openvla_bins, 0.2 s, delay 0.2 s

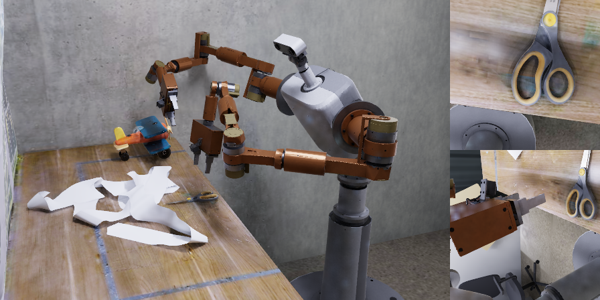R -194 -133 1929, 28 77 -57, -17 63 76, 83. L -83 55 1798, -15 95 26, -48 -30 82, 83. Base. Camera 813, 0 -94 -34

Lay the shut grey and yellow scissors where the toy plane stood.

done
